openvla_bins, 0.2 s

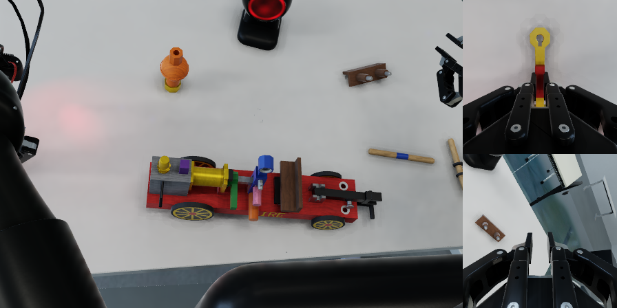R 349 -173 860, -22 -60 77, 54 -73 -42, 22. L -372 14 878, -16 43 89, -98 -15 -11, 12. Camera 883, 16 -42 -89

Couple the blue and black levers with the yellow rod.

128 128 128 128 128 128 65 130 123 120 128 128 128 0
